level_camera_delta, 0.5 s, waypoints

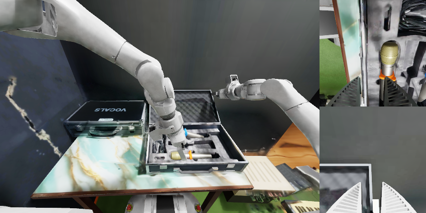R 407 368 726, -1 51 86, 100 -1 1, 37. L 109 466 314, 34 94 0, -2 0 100, 46. Base. Camera 597, 0 55 84, 100 0 0

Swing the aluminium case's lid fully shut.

R501511521501501501499 L462509484500503500495 B500500500
